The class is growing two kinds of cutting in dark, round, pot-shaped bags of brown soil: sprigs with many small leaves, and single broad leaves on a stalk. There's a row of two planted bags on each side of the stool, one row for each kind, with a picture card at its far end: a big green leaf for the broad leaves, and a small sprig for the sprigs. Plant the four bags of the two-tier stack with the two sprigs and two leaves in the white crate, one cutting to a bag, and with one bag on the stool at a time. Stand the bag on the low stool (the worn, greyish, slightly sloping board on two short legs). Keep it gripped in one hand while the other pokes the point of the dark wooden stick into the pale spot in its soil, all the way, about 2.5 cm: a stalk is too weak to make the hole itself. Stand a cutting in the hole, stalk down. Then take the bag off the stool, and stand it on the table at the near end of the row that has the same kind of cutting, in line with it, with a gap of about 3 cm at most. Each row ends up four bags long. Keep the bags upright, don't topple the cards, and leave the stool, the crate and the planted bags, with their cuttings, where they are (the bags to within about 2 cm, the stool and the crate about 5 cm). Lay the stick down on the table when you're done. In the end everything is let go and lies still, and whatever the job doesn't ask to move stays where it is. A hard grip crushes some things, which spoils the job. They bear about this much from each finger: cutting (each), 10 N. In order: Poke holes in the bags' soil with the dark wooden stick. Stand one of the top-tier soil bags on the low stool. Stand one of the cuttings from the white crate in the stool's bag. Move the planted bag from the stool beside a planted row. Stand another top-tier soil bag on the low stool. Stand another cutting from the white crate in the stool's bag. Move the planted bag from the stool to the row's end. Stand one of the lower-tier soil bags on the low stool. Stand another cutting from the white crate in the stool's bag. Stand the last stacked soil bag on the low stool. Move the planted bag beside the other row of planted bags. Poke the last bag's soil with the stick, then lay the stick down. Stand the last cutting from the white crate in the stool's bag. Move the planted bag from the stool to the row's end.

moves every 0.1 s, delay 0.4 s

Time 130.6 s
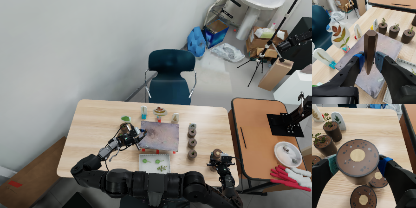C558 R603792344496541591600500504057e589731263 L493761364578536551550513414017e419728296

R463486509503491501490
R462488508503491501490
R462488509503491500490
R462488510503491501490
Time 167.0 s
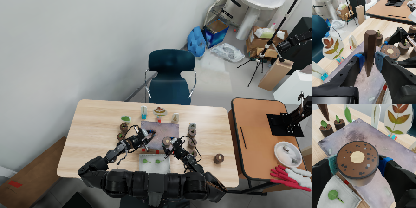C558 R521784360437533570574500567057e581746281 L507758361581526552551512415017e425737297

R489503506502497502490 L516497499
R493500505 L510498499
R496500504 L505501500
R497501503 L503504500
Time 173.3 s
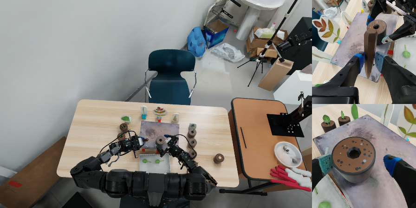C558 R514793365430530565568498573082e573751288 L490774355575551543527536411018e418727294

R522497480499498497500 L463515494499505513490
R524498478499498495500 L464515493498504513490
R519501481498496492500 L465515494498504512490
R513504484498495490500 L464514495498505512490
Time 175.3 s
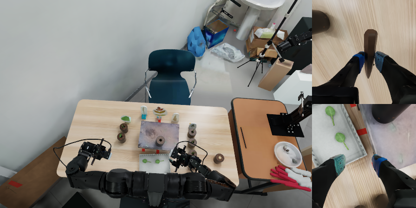C558 R532800340444573539538481590043e590736281 L423806343521597514466520408018e416721293

R494505495498493490500 L466518495495501511490
R492506495498493488500 L469523496496501510490
R489507494497492486500 L474527497497501508490
R489503496498494492500 L485518498498500505490
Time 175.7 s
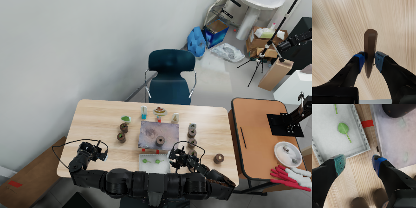C558 R532802337452581533530480593043e589737283 L413811341510599508461512408018e418725296

R489504498498494491500 L490513499499498503490
R489507498497492486500 L494514502
R480507498497490485500 L497511501500499501525
R481508500497491485500 L497502501500499501525
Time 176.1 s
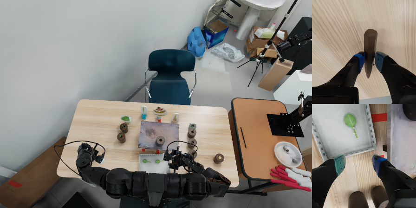C558 R530805335464590525518480596043e585741287 L404821340499600503458502409018e424732303

R478509500496491485500e469510531 L498501500500500502521
R477509502496491484500e465507534 L496502494499500502505
R477508505497491484500 L496493494
R477508505497492485500 L497484494
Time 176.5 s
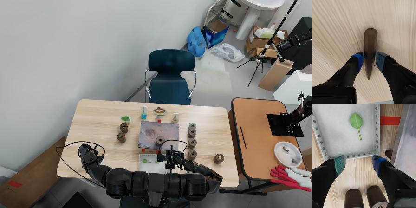C558 R525808334480596518504482598043e578747293 L403825341499600503459502409029e430737307

R484506502498495490500 L498476499
R492503501499497495500 L502477504
R498502501499498496500e493496509 L503481504
R497502501499499497500e494496509 L501484503
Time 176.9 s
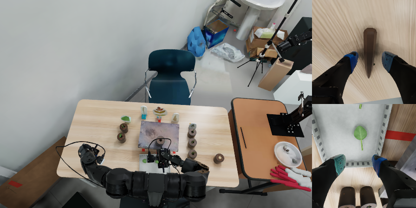C558 R516811335500599511489489599043e565750304 L402823339497600502458500409041e428735306

R496500502500499498500 L500486503
L500491503
L499492503
L499491503
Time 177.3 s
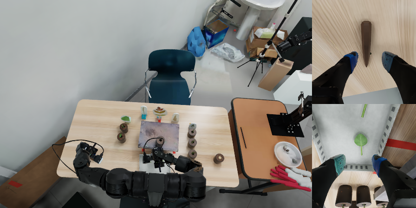C558 R513813335507599508483493598043e558751308 L402816339497600502457500410041e421728301

L498489503
L498489503
L499490504
L499493503
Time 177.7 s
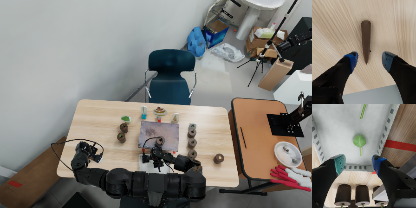C558 R513813336509599508483493598043e556750309 L402813339497600501457500410041e419726299

L500496504
L499497503
L499497503
L499497503
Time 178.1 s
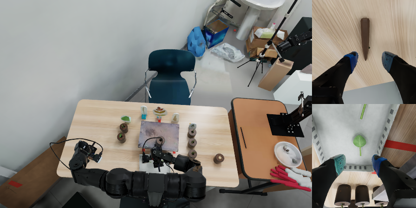C558 R513813336509599508483493598043e556750309 L402810339497600502457500410041e418724298

L498497503
L498498502
hold
hold
hold
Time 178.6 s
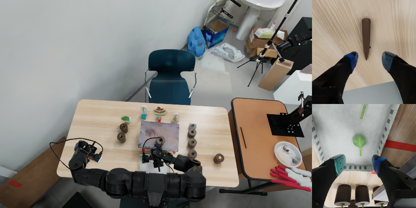C558 R513813336509599508483493598043e556750309 L402810339497600502457501409041e418724298

R499503500
R499506500
R499508500500499500500
R501506500
R501506500
R500507500
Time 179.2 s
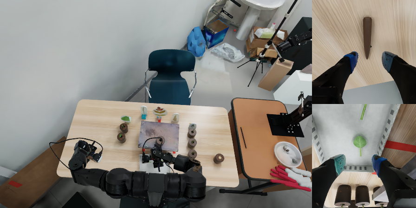C558 R512814336509599508483494598043e556750309 L402809340497600503458501409041e418724298

R500508500500499500500
R500506500
R501506500
R500507499
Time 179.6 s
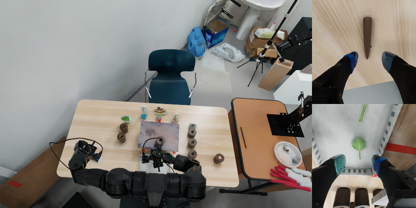C558 R512816336509599508482493598043e555751309 L402809340497600503458501409041e418724298

R500507499
R500507499
R500507498
R500508498e496505493
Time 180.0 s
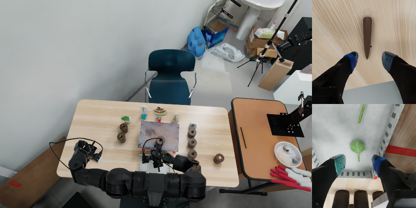C558 R512818337508599509482493598043e554751309 L402809340497600503458501409041e418724298

R501509498e496505493
R500507497
R501505499
R500505499
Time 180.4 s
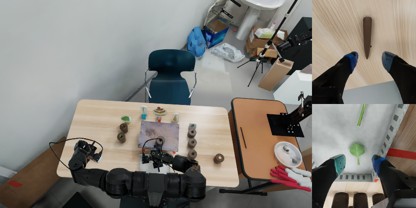C558 R512821337509599509481493598043e553751309 L402809340497600503458501409041e418724298

R500505499
R500505499
R500505498
R500500500
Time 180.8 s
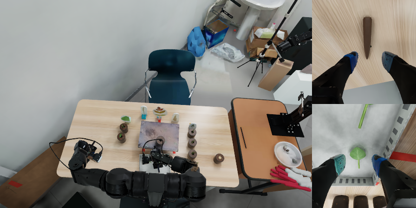C558 R512823337508599509482493598043e552752308 L402809340497600503458501409041e418724298

hold
hold
hold
R500502500
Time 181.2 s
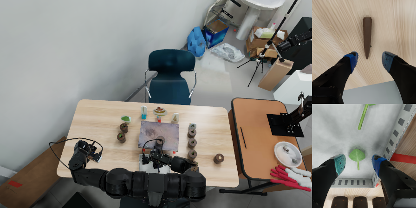C558 R512824337509599509481493598043e551752308 L402809340497600503458501409041e418724298

R500503500
R500503500500500500495
R500502500500500500495
R501502499500501500495
R502502500500501500495
R502502500501501500495
R502502500501500500495
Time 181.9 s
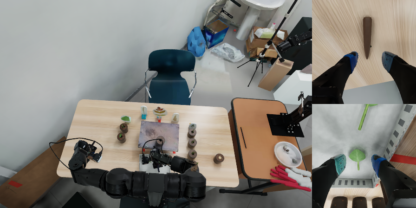C558 R512824337509599508480493598040e551752308 L402809340497600503458501409041e418724298

R501502500500500500495
R502502499500500499495
R502502499500501499495
R503502500500501499495
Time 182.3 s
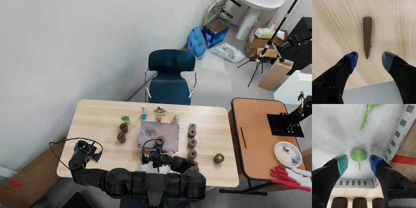C558 R511824337508599509481493598034e551752308 L402809340497600503458501409041e418724298

R503502500
R503502500
R503502500
R503502500
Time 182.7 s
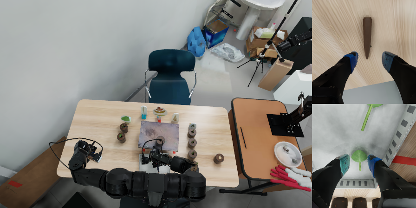C558 R511824337508599508481493598028e551752308 L402809340497600503458501409041e418724298

R503493500
R503484499
R501478498
R500477498
R501486499
R501495500
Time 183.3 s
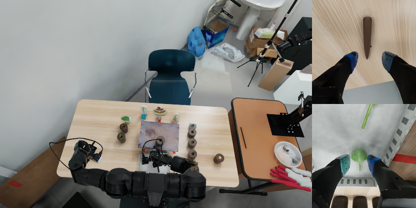C558 R512822337509599508481493598027e552752308 L402809340497600503458501409041e418724298

R503499500
R503500500
R502500500
hold
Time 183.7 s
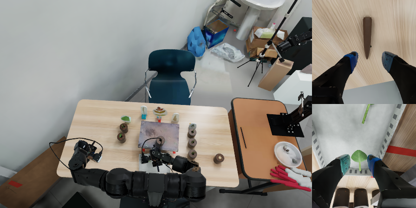C558 R511816336508599509481493598027e554752308 L402809340497600503458501409041e418724298

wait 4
R502493501501501504500 L508498498500498497540
R504486502502502507500 L515496497500496493540
R508476504503505512500 L526493494500494489533
R508468504504506516500 L534491492501493486514
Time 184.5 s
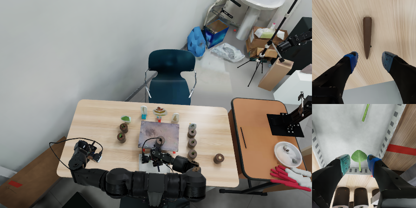C558 R512815336509599509481493598027e555752308 L402809340497600503458501409041e418723298

R506477504503505511500e528487501 L524494494500496490505
R504478503503504512500e527485501 L524494494500496490500
R505472504504505515500 L532491494501493487500
R508477506504505511500 L525493494500495490500
